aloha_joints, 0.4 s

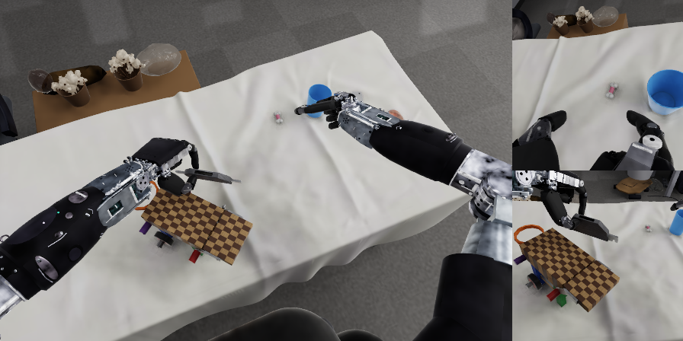R joints -67 -63 66 -72 -108 32 -41, 519 -318 140, 62 40 -67, 22 -91 -34, 69, tips 28 -5 146, 18 84 142, 2 26 75, -14 30 76, -32 34 79. L joints -102 39 -98 -73 34 12 -10, 440 -14 173, -1 -49 -87, 81 -52 28, 11, tips -16 30 138, -5 66 134, 6 33 70, 22 35 69, 39 39 70. Camera 125 -7 764, 41 -18 -89, -39 -92 1
[-1.789, 0.682, -1.708, -1.280, 0.589, 0.209, -0.175, 0.11, -0.016, 0.030, 0.138, -0.005, 0.066, 0.134, 0.006, 0.033, 0.070, 0.022, 0.035, 0.069, 0.039, 0.039, 0.070, -1.168, -1.096, 1.155, -1.261, -1.879, 0.563, -0.724, 0.70, 0.028, -0.005, 0.146, 0.018, 0.084, 0.142, 0.002, 0.026, 0.075, -0.014, 0.030, 0.076, -0.032, 0.034, 0.079]

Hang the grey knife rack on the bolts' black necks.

[-1.851, 0.575, -1.782, -1.030, 0.568, -0.108, -0.550, 0.00, -0.016, 0.030, 0.138, -0.005, 0.066, 0.134, 0.006, 0.033, 0.070, 0.022, 0.035, 0.069, 0.039, 0.039, 0.069, -1.369, -0.891, 1.406, -0.765, -1.763, 0.737, -0.686, 0.81, 0.028, -0.007, 0.146, 0.018, 0.085, 0.142, 0.002, 0.026, 0.075, -0.014, 0.030, 0.076, -0.032, 0.034, 0.079]
